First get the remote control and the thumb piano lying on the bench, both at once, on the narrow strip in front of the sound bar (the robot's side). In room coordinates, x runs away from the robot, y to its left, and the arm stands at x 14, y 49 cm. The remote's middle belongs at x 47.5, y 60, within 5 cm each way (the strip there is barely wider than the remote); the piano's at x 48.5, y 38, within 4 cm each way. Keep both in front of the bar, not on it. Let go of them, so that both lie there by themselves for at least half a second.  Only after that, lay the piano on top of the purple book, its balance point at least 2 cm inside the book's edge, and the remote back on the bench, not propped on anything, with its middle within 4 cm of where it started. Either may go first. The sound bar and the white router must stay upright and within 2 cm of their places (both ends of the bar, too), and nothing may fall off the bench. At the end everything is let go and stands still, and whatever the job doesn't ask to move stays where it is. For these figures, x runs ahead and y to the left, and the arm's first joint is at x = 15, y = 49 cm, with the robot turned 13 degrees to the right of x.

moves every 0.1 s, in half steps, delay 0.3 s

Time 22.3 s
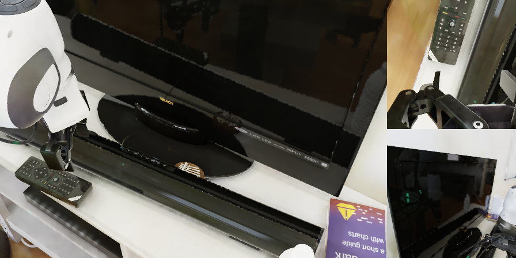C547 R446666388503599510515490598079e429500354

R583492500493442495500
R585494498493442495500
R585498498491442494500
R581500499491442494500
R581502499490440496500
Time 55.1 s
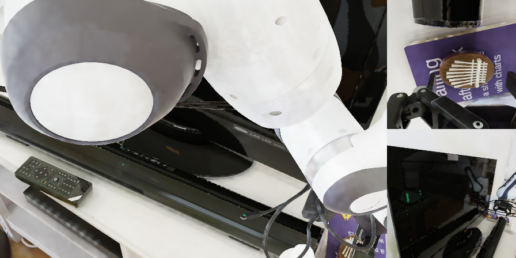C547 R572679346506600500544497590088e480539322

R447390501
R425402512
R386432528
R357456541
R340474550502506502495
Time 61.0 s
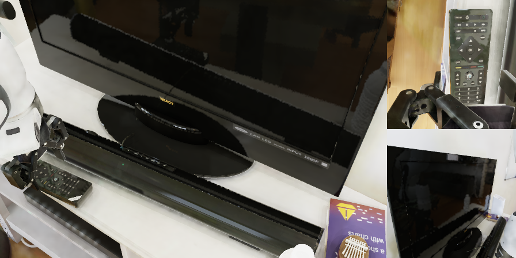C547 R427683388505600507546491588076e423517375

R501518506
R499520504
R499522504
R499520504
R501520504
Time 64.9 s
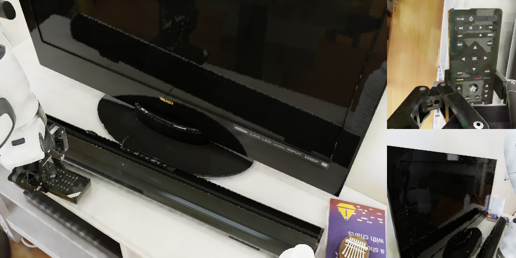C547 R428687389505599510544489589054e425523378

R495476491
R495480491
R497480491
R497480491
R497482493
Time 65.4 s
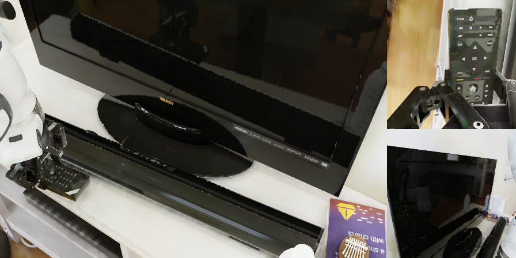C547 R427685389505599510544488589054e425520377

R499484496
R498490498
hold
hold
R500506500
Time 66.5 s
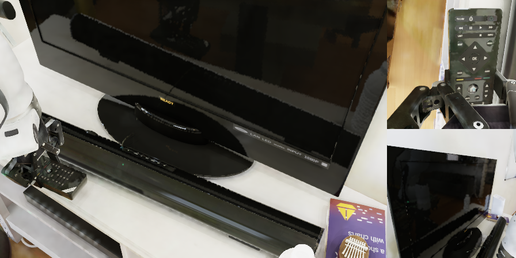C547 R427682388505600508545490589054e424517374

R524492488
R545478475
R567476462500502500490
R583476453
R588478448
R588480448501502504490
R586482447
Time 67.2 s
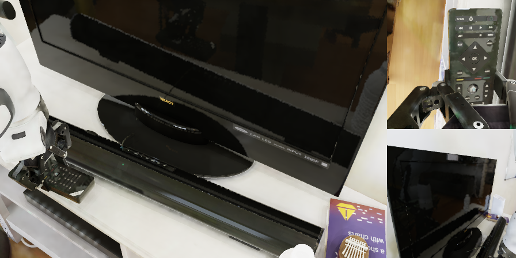C547 R434681384506600507546491589054e428516372

R581482451
R557484465
R556484467504500503490
R560484467
R571486461504500503490
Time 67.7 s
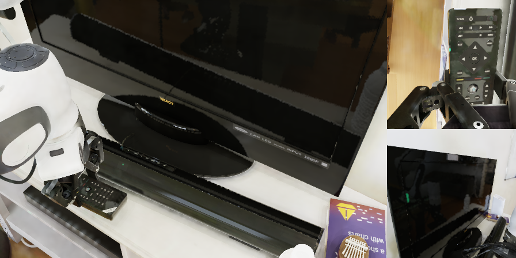C547 R451680374506600507547491588054e441515364

R560486469
R566488466
R569488465502500502490
R578488460
R562488470
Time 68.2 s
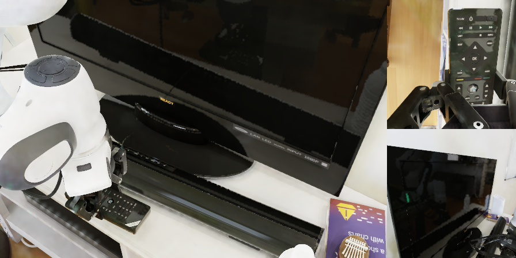C547 R462680368506600507549491587054e450514356

R566486466502500500490
R569488465
R578488458502500502490
R562488466
R564498466
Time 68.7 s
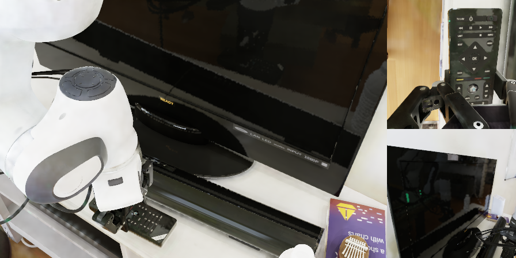C547 R474680362506600507550491586054e456514347

R559506471504500501490
R550510480
R536528490
R521540497
R509546506
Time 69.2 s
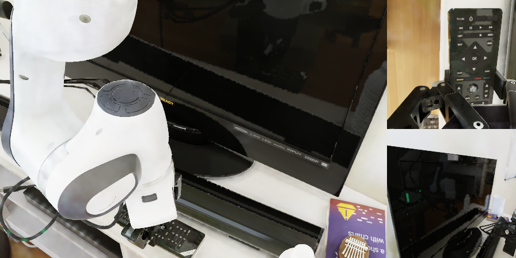C547 R487680354506600507551491585054e461514339

R505540509
R505536509
R505530509
R505526509
R504524511
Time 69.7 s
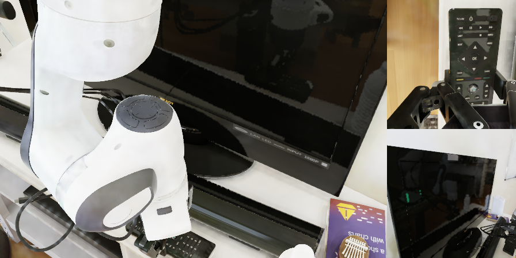C547 R489685353505600506551492586054e465519338

R504518511
R502518511
R502520511
R502516511
R503512509
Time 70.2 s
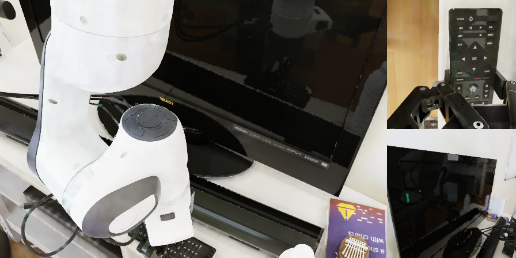C547 R490689353504600506551493586054e467522339

R503508509
R503508509
R503508509
R503508509504500499514
R501508506504500499514
R499508504502500500514
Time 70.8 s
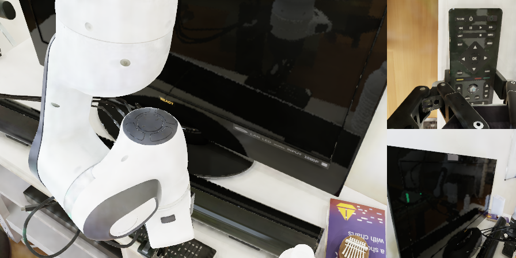C547 R490690354505600506551492586054e468524339

R497506504502500500509
R497502504
hold
R500496502
R500496500
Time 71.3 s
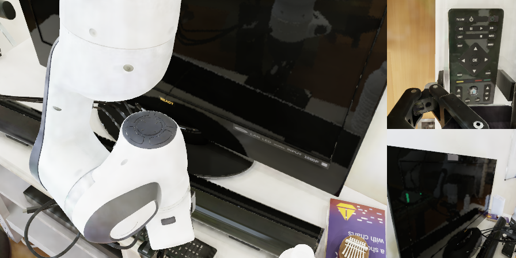C547 R490692354505600507551491586068e469525340

R500496500
R500496498
R500496498
R500496498
R500496500
R500496500
R498496502
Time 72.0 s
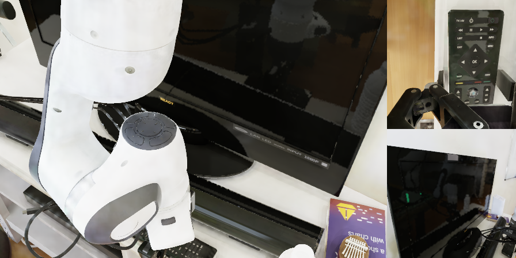C547 R490692354505600508550491586068e469525340

R500496502
R500496500
R500496500
hold
hold
R496498497
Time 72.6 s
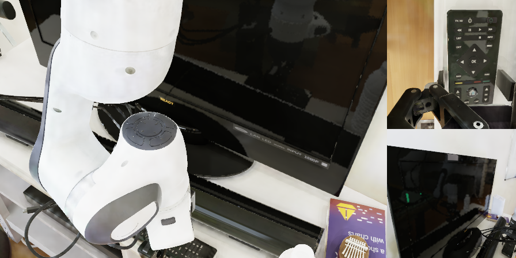C547 R490691355505600508551490585068e469525339

R496498497
R496500497
R496500497
R496500497
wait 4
R500488498
R499478496
R497466493
R495456491
R490434488
R486414486
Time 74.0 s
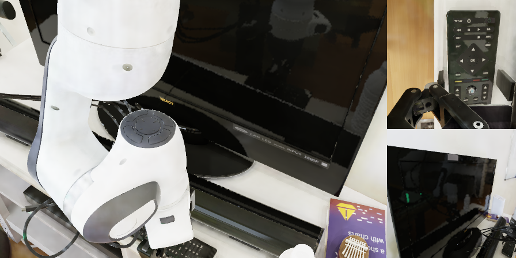C547 R490689355506600508551490585068e468522338

R477384480
R469360477
R475388480
R483424483
R488462488
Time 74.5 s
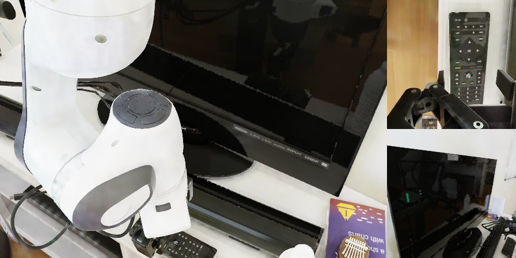C547 R488676353505600509551490586068e461511332

R492488499
R495500503
R501504504
R504504503
R506502501
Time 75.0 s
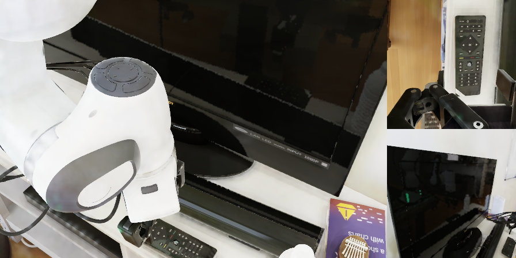C547 R485666350505600508551491586068e451501325

R506502501
R506502501
R506502503
R504502503
R502504502
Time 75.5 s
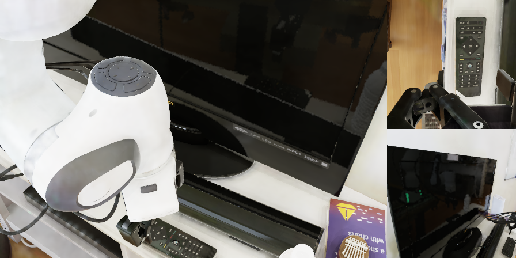C547 R485666350505600508551491586068e451501325

hold
R500504500
hold
hold
hold
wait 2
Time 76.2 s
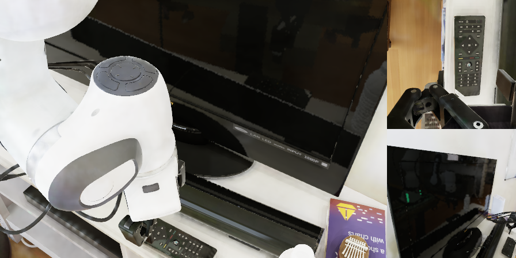C547 R486666351505600508551491586068e451501325

hold
hold
hold
hold
hold
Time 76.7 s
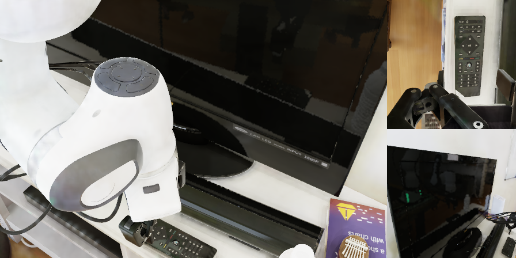C547 R486666351505600508551491586068e452501325

hold
hold
hold
hold
hold
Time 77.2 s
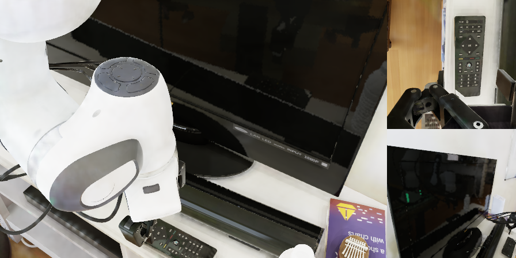C547 R486666351505600508551491586068e452501325

hold
hold
hold
hold
hold
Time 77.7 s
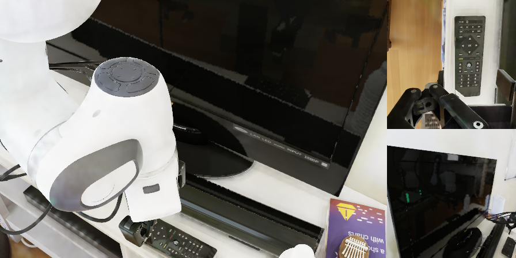C547 R486666351505600508551491586068e452501325

done
